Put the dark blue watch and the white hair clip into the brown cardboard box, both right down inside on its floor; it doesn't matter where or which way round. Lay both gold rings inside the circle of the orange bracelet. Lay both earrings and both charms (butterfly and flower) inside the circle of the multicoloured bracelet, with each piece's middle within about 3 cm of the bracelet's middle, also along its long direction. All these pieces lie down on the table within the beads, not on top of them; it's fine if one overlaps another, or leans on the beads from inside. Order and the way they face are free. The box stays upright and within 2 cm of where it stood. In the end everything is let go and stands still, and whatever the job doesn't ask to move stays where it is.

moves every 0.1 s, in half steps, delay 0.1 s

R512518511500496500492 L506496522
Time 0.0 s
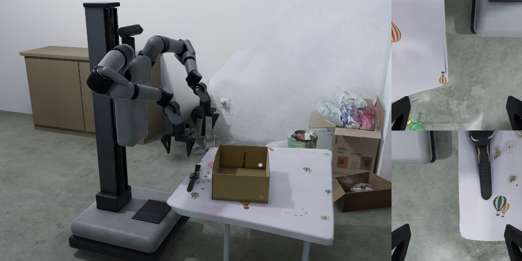C520 R481675645500600499593500464089e414587613 L511676734497600503406497533089e482586802

R523536526500492500492 L507494542
R531552537502490500481 L512492566500498498500
R527562545503490503486 L513490572
R530558539502490500493e555542510 L513488570498498498500e445444517
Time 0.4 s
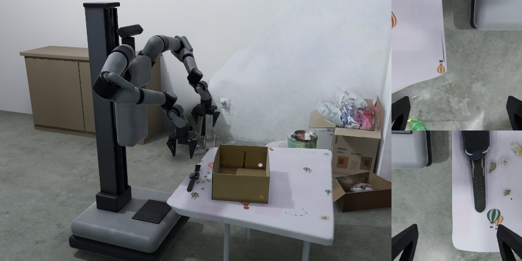C520 R486681649500600499595499468071e420592613 L513675742497600502406497534089e476582805

R529558543502488500494e556542514 L516486569e446446511
R533556544502488500494 L519484574
R542552544500486498500 L522484570
R532550542502488498500 L514490568498496498500
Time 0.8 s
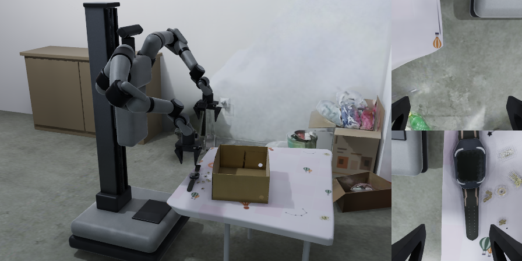C520 R493691655500600498597500474060e430601616 L516673755498600501406498535089e467573808

R521544537504490501500 L510492559
R516536530502492500500 L510492549
R513530523 L508492537
R509526523502494500500 L508492528
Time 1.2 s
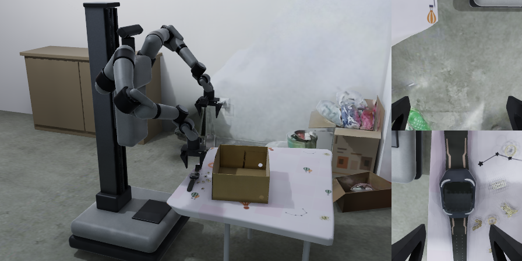C520 R498699660501600499598499479060e436607619 L517672766499600501406498534089e460569809

R503518515 L506494518
R500516508 L505496513
R499518506 L503496513
R498520508 L502496517498498498500
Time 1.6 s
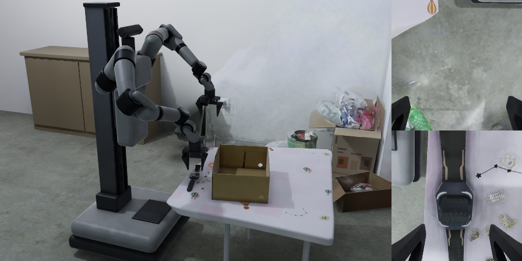C520 R499701662500600500598500480060e437610620 L519671769499600501406499534089e459568810

R498518508 L501496515
R501516506 L501498513
R501516506 L501498513
R501516506 L501498513
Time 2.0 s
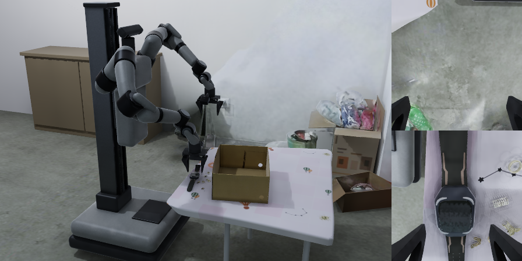C520 R499704662500600500598500480060e438611620 L519671772500600501406500534089e457567810

R501512506 L502498511
R501508506 L501498504
R501506504
R501506504
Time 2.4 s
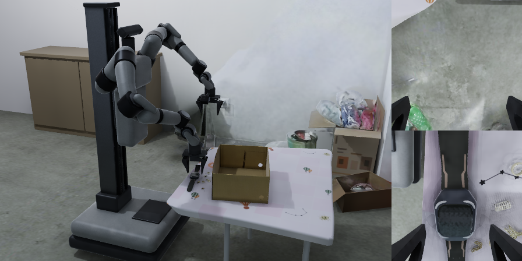C520 R499705662500600500598500480060e438612621 L519671773500600501406500533089e457567810

R501506504
R501504506
R499502504
hold
hold
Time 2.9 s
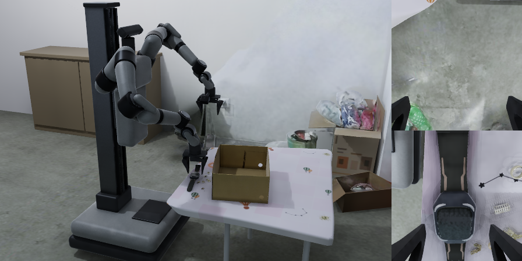C520 R499705663500600500598500481060e438613621 L519670774500600501406500533089e457567810

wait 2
R498508502
R498512502
R498510502
R500508502
R502508500
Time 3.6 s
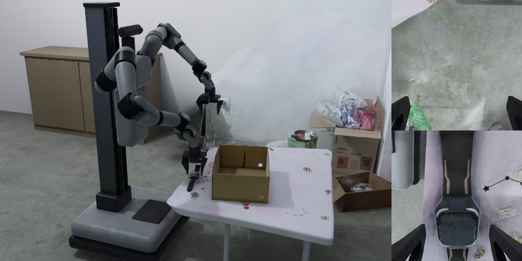C520 R498707663500600500598500481060e438614621 L519670774500600501406500533089e457567810

R500510502
R500510502
R500510502
R500508500
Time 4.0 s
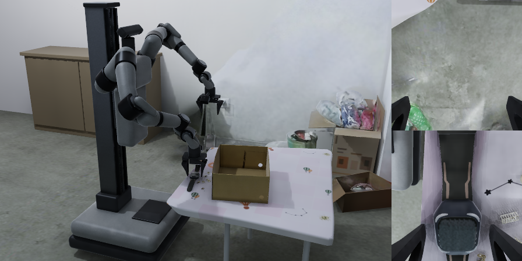C520 R498709663500600500598500481060e438615621 L519670774500600501406500533089e457567810

R500504500500500500460
R502502500500500500460
R502500500500500500460
R500500500500500500460
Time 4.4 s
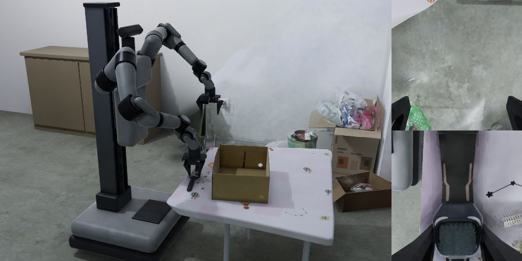C520 R498710663500600500598500481041e438615621 L519670774500600501406500533089e457567810

R500500500500500500460
R500500500500500500460
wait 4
R500486500
R500474500
R509440498
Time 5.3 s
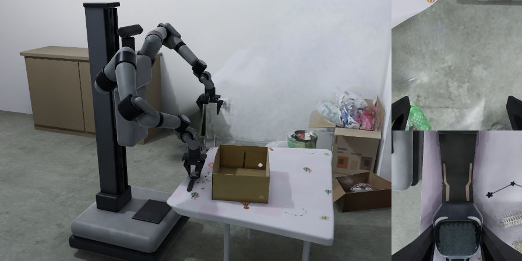C520 R498709664501600500598499481041e438614621 L519670774500600501406500533089e457567810

R521412488
R537390479
R546380477
R559380474
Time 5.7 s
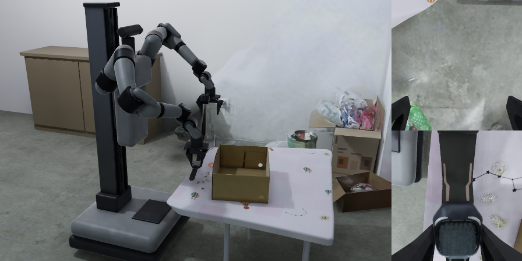C520 R502694663499600501598501483041e439606620 L519670774500600501406500533089e457567810

R567386474
R569424474498506500490
R573456473498510500490
R569474482502510500490
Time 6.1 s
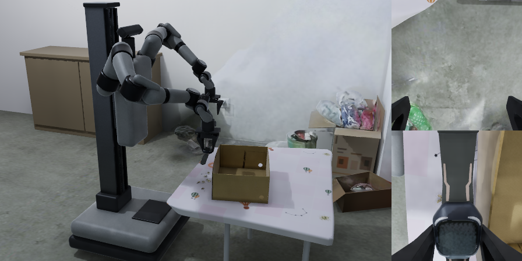C520 R515676657501600499598499479041e442596621 L519670774500600501406500533089e457567810

R544482493502506500490
R549490490502506500490
R560500487502508502490
R578500478500510498490
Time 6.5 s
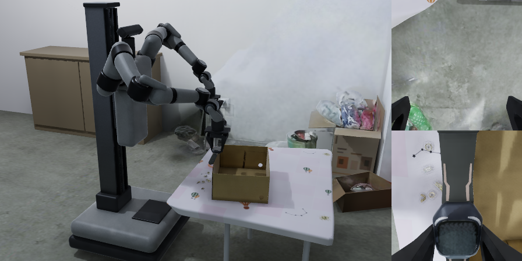C520 R525675654500600500597500474041e448598624 L519670774500600501406500533089e457567810

R551498493500506500490
R535524499502506502490
R536544496502510500490
R543558489502512500490
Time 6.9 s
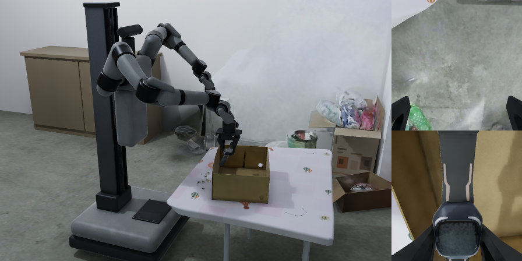C520 R536678651500600499595499468041e455601629 L519670774500600501406500533089e457567810

R528538496502508500490
R521540505502506498490
R520554502502508498490
R519566498500510498490
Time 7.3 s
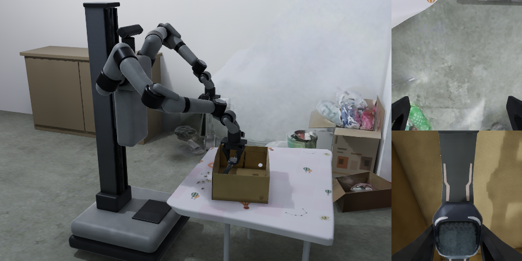C520 R541688649500600499593500463041e459608634 L519670774500600501406500533089e457567810

R506554501502508500490
R509540506
R514532501500506498490
R513528497500506498490
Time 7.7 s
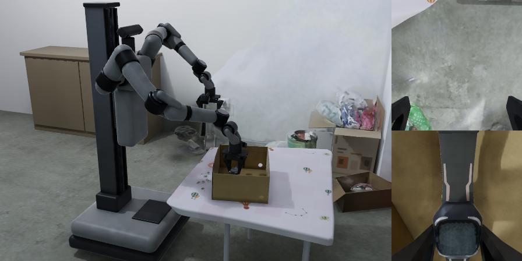C520 R542699649499600500591500459041e462615638 L519670774500600501406500533089e457567810

R506528501
R506516501
R506510499
R508508500
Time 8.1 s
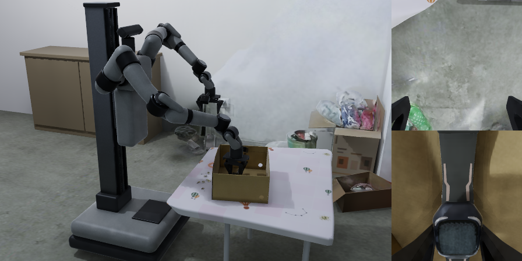C520 R543704649499600500590501457041e463618641 L519670774500600501406500533089e457567810

R506510499
R504510499
R504508499
R506506499
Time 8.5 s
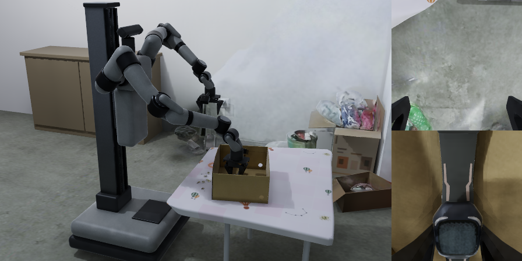C520 R543707649499600500591500458041e463619642 L519670774500600501406500533089e457567810

R506508499
R504506499
R504500499
R504496499
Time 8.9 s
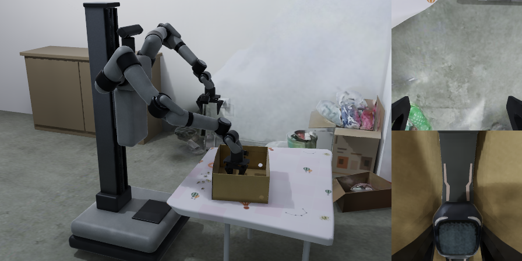C520 R543709649499600500591500458041e464620643 L519670774500600501406500533089e457567810

R507494497
R506494499
R504494499
R502496498
R503498497
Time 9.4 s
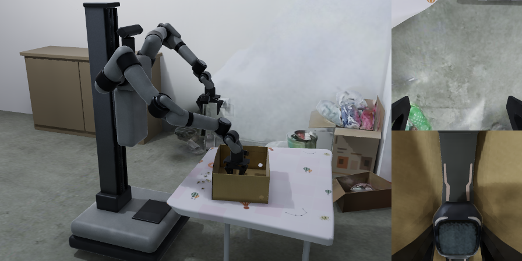C520 R543708649500600500590500457041e464620643 L519670774500600501406500533089e457567810

hold
hold
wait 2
R500500500500502500514
R500500500500502500514
